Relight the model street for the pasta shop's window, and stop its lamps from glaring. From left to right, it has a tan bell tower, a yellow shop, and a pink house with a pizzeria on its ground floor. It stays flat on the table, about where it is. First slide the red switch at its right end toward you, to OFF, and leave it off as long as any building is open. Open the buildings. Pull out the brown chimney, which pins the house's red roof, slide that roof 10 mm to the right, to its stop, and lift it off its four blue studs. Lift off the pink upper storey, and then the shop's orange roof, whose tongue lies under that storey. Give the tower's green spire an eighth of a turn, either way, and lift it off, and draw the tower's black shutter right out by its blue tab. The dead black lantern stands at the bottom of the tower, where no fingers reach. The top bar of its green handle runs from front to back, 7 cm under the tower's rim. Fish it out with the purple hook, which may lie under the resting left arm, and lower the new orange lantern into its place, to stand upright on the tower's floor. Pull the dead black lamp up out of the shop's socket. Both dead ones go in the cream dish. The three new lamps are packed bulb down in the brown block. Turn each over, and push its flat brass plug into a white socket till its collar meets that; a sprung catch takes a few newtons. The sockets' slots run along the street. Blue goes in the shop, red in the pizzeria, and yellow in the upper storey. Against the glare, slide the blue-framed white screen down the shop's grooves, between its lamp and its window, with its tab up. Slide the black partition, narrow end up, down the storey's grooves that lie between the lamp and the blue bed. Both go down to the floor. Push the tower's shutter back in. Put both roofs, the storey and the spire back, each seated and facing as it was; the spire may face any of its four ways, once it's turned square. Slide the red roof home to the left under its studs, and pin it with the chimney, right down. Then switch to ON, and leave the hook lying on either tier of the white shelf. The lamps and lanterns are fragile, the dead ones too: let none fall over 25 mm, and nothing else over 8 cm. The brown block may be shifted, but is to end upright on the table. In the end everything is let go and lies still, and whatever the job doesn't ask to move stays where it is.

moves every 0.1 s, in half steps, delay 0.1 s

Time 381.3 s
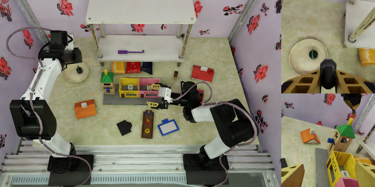C560 R508698360403509521516464592060 L423684406501575567599492507016

L503446507520502499490
L503452507518502498490
L501468506513502499490
L501488506506500499490
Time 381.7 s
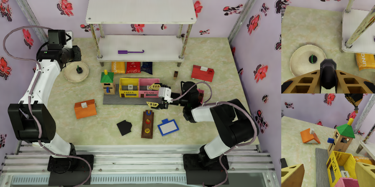C560 R508698360403509521516464592060 L423678407502569572599491506016

L499502504
L499506502
L500508500
L500506500
L500508500
L500506500
L500506500
L500506500
L500506500
L500506500
L500506500
L500506500
L500506500
L500506500
L500506500
L500506500
L474518509505498503490
L448530516511498505490
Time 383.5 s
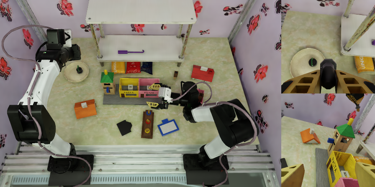C560 R508698360403509521516464592060 L423677407502568574599491505016

L445530516512498503490
L449534521517500507490
L460532531526502508490
L471528529523504509490
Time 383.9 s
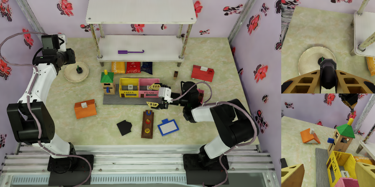C560 R508698360403509521516464592060 L414684407498568574599491510016

L471536529523504509490
L473536532527504511490
L481530528525504510490
L480542525524502511490
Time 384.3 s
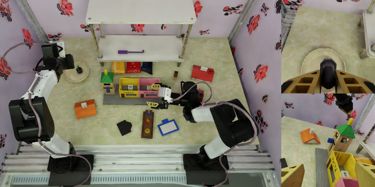C560 R508698360403509521516464592060 L410694409497563578599493510016

L482542526527502511490
L485530526524502511490
L481536524524500511490
L479538527527498514490
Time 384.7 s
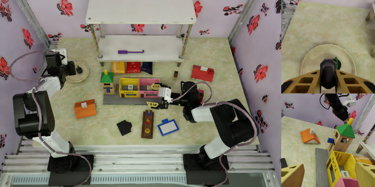C560 R508698360403509521516464592060 L407706410495560580599494510016

L481524521525498512490
L482524519521498512490
L482514519521498512490
L484510520521498512490
